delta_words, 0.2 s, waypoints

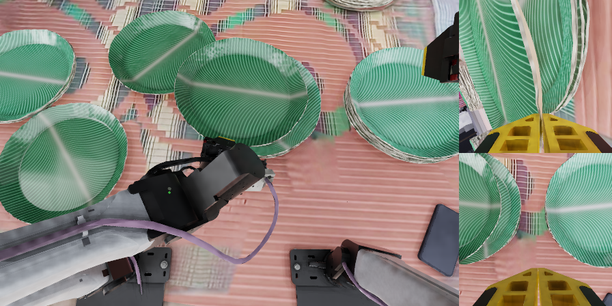R 271 249 217, 1 88 48, 100 -1 0, 0. L -17 452 181, 17 64 75, -23 76 -61, 1. Camera 557, -2 94 35, 100 2 0

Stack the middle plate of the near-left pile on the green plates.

R right 0 L right 26 down 5 away 6 tipaway 1 cw 7 tipright 4 close 1
